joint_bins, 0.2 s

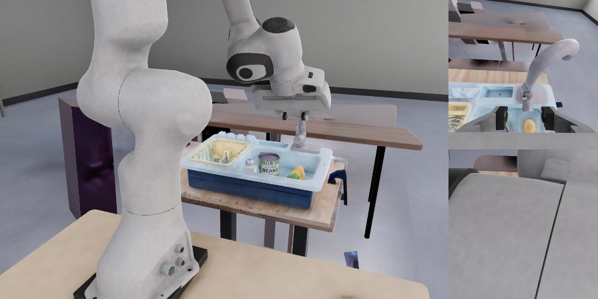R joints -6 -2 -6 -151 64 178 -31, 451 -172 198, 50 -8 -87, 0 -100 9, 43. Camera -474 -352 467, 85 36 -37, 39 -92 -1

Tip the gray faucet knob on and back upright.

130 137 128 136 154 128 104 125
